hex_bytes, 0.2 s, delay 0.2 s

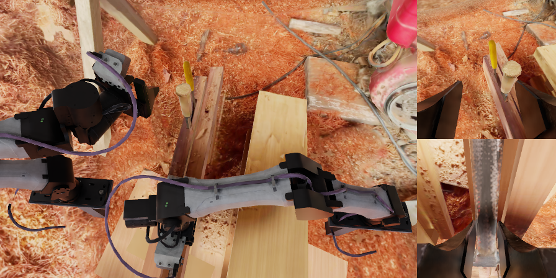R -57 771 164, 0 100 -1, -99 0 16, 28. L -149 543 413, 45 14 89, 89 -1 -45, 67. Camera 781, 1 90 44, 100 -1 0

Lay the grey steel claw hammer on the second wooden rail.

80180180C8077FF7FBFFF800800800800800800392
